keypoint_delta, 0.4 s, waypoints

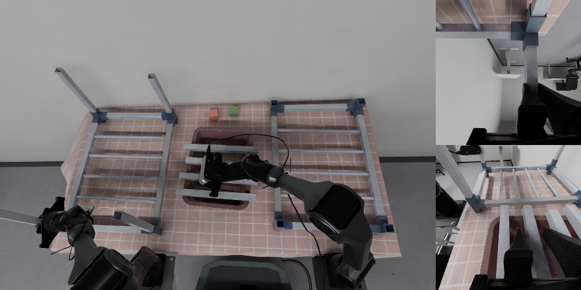R -137 827 269, -81 59 8, 10 0 100, 44. L -618 770 119, -86 50 7, -8 0 -100, 20. Camera 941, -8 90 42, 100 9 0

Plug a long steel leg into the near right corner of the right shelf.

R480510503500498508499497498 L501504500497502470502501530
